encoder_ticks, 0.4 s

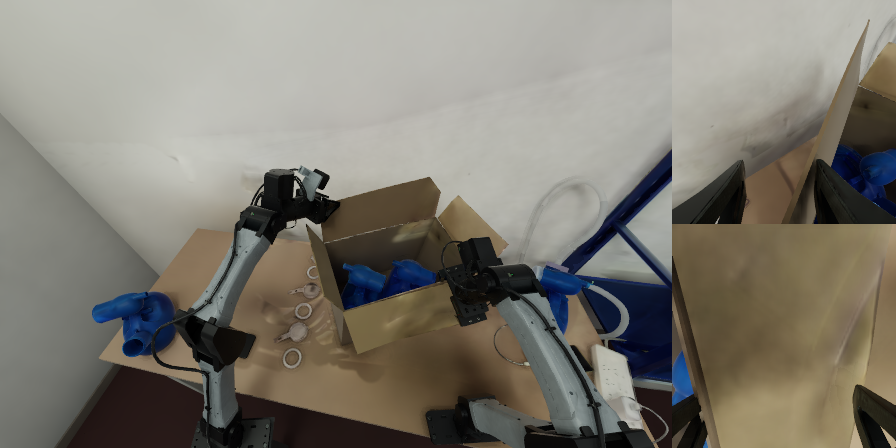R joints 4 70 78 -76 1 82, 253 -295 241, 36 1 -93, -91 -20 -36, 92. L joints -24 116 133 -41 24 4, 485 20 400, 60 -71 -37, -74 -67 10, 46. Camera -69 9 880, 69 0 -72, -4 -100 -3
2089,2848,2933,1180,2054,2977,92,1773,3368,3562,1581,2322,2099,46

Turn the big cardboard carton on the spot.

2114,2838,2918,1111,2080,3032,91,1774,3383,3564,1595,2299,2087,46
